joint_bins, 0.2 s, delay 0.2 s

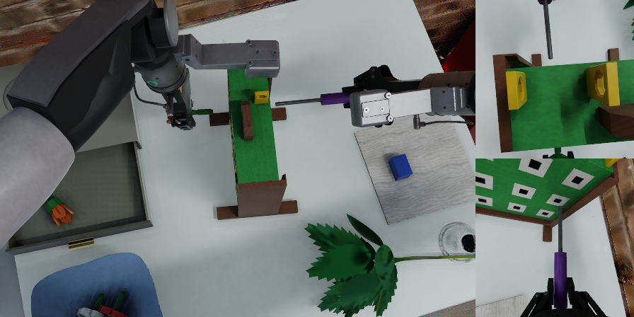R joints 59 79 -82 -101 24 4 33, 453 -256 131, 45 48 -75, 89 -16 42, 17. L joints -93 6 116 -56 -38 28 -64, 503 -7 123, -3 -12 -99, -97 23 1, 26. Camera 157 14 980, 28 -8 -96, -28 -96 0

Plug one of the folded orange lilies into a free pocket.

128 128 128 128 128 128 128 0 129 125 128 130 128 129 128 51
